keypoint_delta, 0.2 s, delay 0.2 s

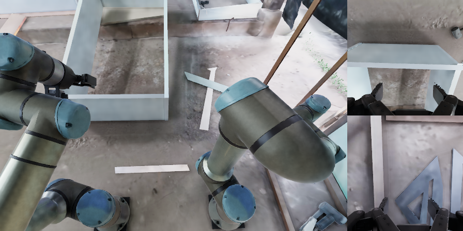R 529 857 419, 0 100 0, 100 0 3, 72. L -339 509 472, -1 86 50, -100 1 -3, 88. Camera 936, 0 83 56, 100 0 0

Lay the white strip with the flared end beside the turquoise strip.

R392485562498500475500501521
